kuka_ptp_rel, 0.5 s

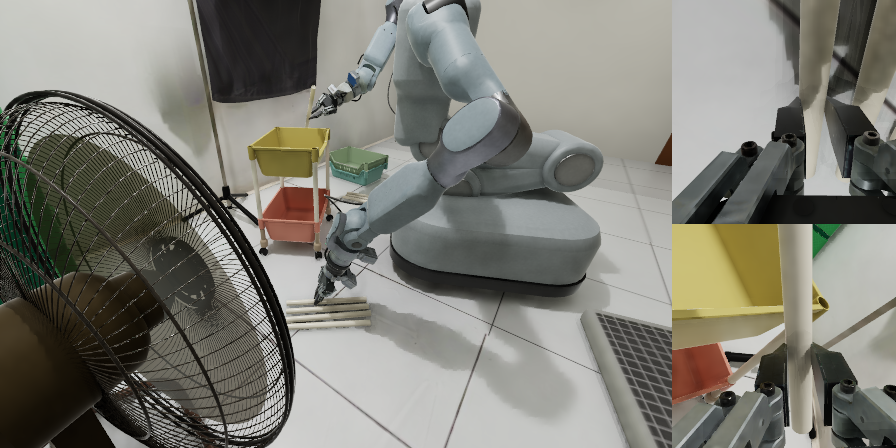R joints -93 -25 14 130 33 14 23, 414 -177 448, 68 59 -43, 70 -35 63, 15. L joints 89 -36 -6 -89 102 -14 18, 255 403 14, 39 -2 -92, -26 96 -13, 15. Camera 76 1033 657, 16 -85 -50, -98 -19 0

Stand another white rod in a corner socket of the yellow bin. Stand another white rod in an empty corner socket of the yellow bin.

R: PTP_REL {A1 -41.51, A2 -12.32, A3 44.90, A4 0.71, A5 19.20, A6 -7.98, A7 31.71}
R: GRIP(0.0)
L: GRIP(3.8)
